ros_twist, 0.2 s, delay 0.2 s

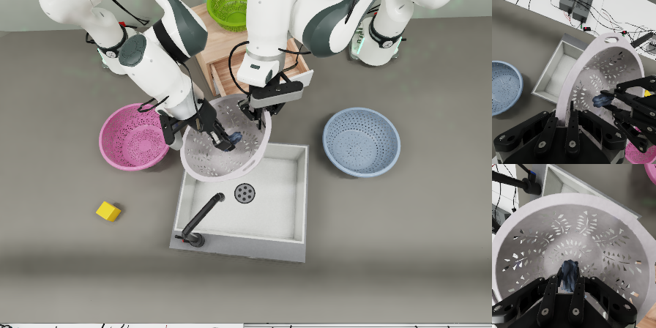R 510 -49 282, 16 44 -88, -88 -35 -33, 33. L 464 44 305, 35 -4 -94, 30 -94 15, 15. Camera 843 23 1026, -34 -3 -94, 1 100 -4

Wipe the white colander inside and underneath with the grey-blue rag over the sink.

right_twist: {linear: {x: -0.002, y: 0.001, z: 0.001}, angular: {x: 0.00, y: 0.00, z: 0.00}}
right_gripper: {position: 0.000}
left_twist: {linear: {x: 0.000, y: 0.000, z: 0.000}, angular: {x: 0.00, y: 0.00, z: 0.00}}
left_gripper: {position: 0.000}
